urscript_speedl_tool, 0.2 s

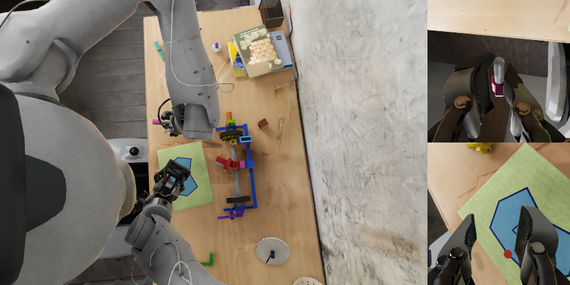R -127 857 75, 17 62 77, 83 33 -45, 40. L -151 841 227, -46 86 21, -5 21 -98, 8. Camera 949, 0 98 19, 100 0 0

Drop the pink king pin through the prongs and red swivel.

speedl(in_tool([0.001, 0.000, -0.006, 0.00, 0.00, 0.00]), a=5) # right
rq_move(170) # right
speedl(in_tool([0.050, 0.069, -0.004, -0.40, -0.17, -1.24]), a=5) # left
rq_move(255) # left
